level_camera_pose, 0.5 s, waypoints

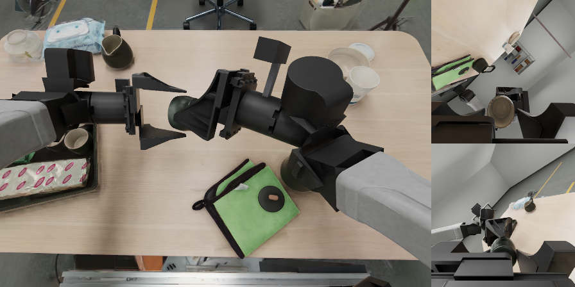R -48 337 215, -88 13 46, 43 65 63, 57. L -66 334 217, 98 19 11, 6 -70 71, 74. Camera 548, -1 90 43, 100 1 0
R488584304412513546543565563057 L484584304598519511506430571074

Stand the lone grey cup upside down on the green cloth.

R504597287428558539568548556047 L470584309590540515531415543074
